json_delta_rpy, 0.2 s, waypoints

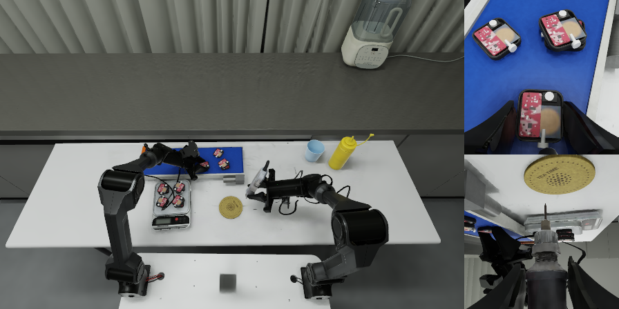R 264 -86 129, 16 84 -52, -98 18 0, 33. L 421 107 52, 23 -65 -73, -95 -31 -3, 36. Camera -133 -25 933, 57 1 -82, 1 -100 0

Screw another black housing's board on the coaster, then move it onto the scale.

{"right": {"position": {"x": 0.2, "y": 0.1, "z": -0.1}, "rotation": {"roll": 0.1, "pitch": 0.0, "yaw": 0.0}, "grip": 0.08}, "left": {"position": {"x": 0.5, "y": 1.3, "z": 19.3}, "rotation": {"roll": 0.2, "pitch": -2.4, "yaw": 0.1}, "grip": 0.25}}
